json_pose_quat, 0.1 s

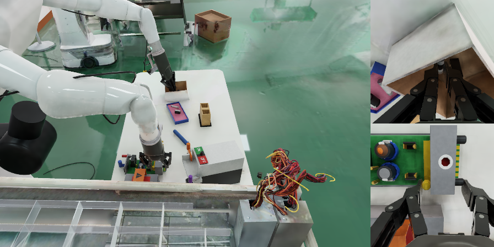R 463 -84 37, 2 26 -97, 100 3 3, 54. L 471 472 32, 32 -13 -94, 45 89 3, 8. Camera 623 -801 876, -5 77 -64, 100 6 -1
{"right": {"position": [0.463, -0.084, 0.037], "rotation": [0.083, -0.689, -0.712, -0.101], "gripper": 0.054}, "left": {"position": [0.471, 0.472, 0.032], "rotation": [0.175, 0.230, 0.957, -0.025], "gripper": 0.008}}

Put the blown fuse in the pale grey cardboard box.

{"right": {"position": [0.463, -0.085, 0.037], "gripper": 0.042}, "left": {"position": [0.471, 0.472, 0.028], "rotation": [0.179, 0.229, 0.957, -0.025], "gripper": 0.023}}
